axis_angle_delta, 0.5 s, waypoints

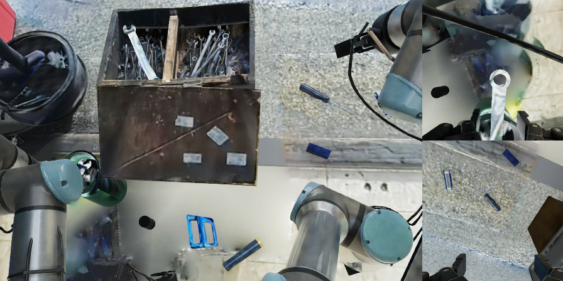R 375 -364 417, 48 1 -88, 0 100 1, 88. L 329 414 267, -7 6 -100, 52 86 1, 51. Camera 4 -7 1064, 38 1 -93, -28 -95 -13

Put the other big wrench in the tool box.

left position: -0.1 0.2 -3.8; gripper: 5.2
